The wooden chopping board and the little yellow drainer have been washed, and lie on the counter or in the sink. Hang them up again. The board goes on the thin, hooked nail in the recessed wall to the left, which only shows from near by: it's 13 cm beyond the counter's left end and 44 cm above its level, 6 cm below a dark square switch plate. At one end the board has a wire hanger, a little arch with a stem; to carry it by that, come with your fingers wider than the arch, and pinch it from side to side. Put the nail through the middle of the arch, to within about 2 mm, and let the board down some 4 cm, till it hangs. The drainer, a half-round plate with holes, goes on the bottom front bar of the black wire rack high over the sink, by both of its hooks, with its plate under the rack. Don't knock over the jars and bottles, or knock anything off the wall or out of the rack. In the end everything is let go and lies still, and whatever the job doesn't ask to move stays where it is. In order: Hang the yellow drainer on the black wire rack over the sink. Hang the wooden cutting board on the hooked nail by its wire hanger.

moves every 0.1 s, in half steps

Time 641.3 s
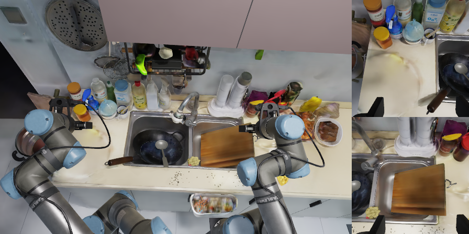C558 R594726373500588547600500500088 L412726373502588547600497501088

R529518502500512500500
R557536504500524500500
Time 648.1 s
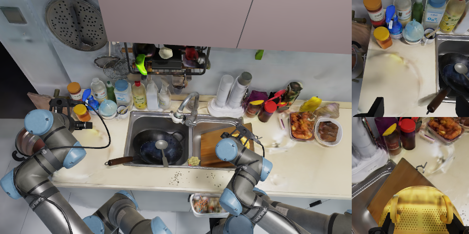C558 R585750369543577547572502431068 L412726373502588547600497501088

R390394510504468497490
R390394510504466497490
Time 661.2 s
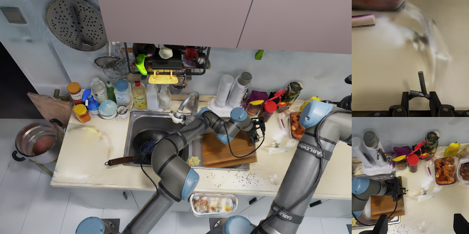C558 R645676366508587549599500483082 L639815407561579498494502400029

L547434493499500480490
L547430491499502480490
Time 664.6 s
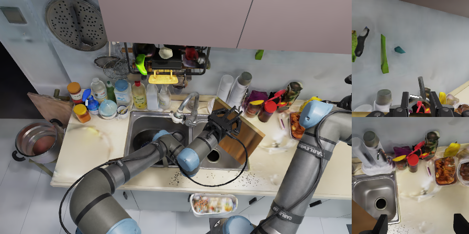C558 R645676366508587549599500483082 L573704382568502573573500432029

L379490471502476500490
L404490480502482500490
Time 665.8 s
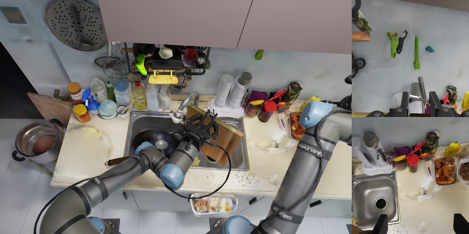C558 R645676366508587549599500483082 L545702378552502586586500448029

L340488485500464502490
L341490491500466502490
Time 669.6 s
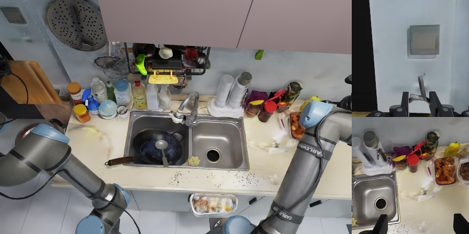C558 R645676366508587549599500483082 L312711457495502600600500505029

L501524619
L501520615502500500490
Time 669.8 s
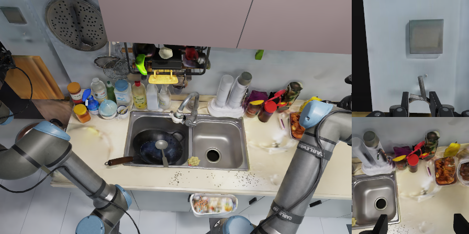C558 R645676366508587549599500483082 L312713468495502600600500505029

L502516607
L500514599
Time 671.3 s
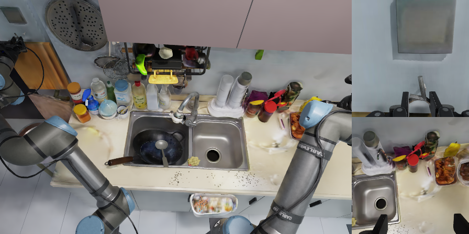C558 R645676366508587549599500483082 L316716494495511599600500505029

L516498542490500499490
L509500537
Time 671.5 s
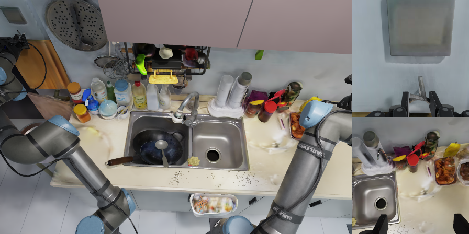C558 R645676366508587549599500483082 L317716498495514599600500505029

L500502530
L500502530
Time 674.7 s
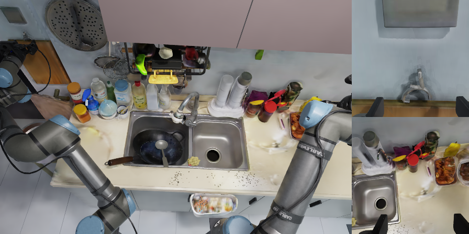C558 R645676366508587549599500483082 L318726499495515599600500505088

L509486369
L511482355
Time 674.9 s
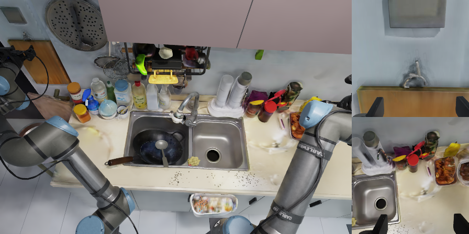C558 R645676366508587549599500483082 L319725487495515599600500505088

L512484373
L508488402
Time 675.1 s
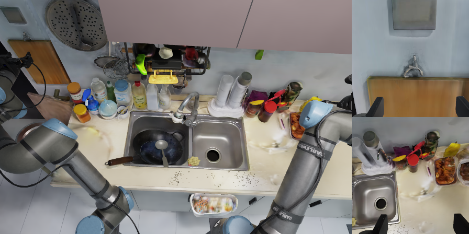C558 R645676366508587549599500483082 L320724476495515599600500505088

L503494451
L501496478
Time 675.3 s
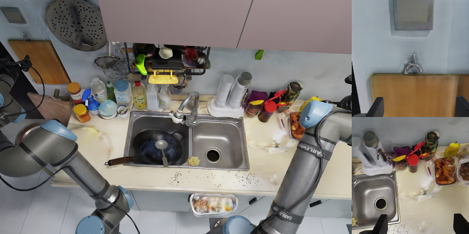C558 R645676366508587549599500483082 L320723471495515599600500505088

hold
hold
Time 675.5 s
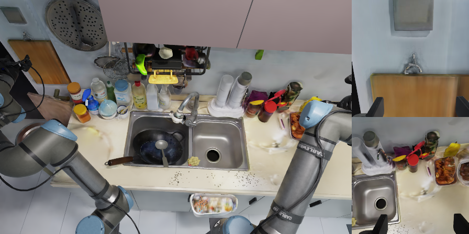C558 R645676366508587549599500483082 L320723471495515599600500505088

hold
hold
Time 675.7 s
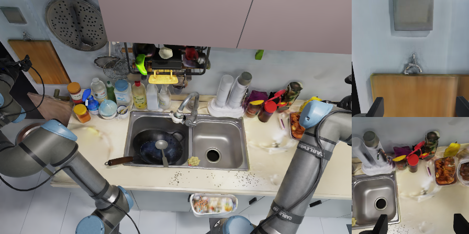C558 R645676366508587549599500483082 L320723471495515599600500505088

hold
hold
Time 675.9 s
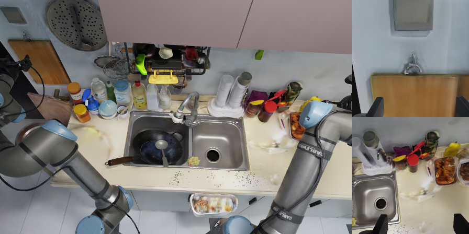C558 R645676366508587549599500483082 L320723471495515599600500505088

hold
hold
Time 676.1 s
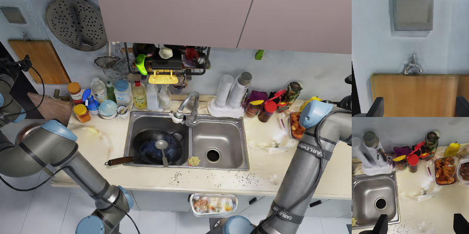C558 R645676366508587549599500483082 L320723471495515599600500505088

hold
hold
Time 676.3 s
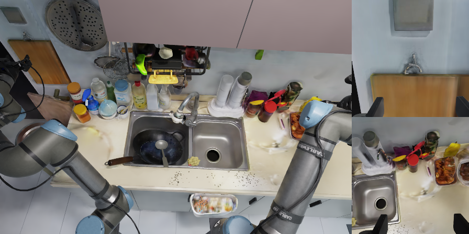C558 R645676366508587549599500483082 L320723471495515599600500505088

hold
hold
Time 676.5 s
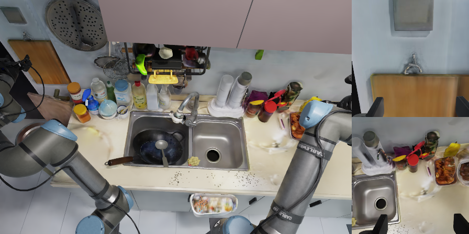C558 R645676366508587549599500483082 L320723471495515599600500505088

done
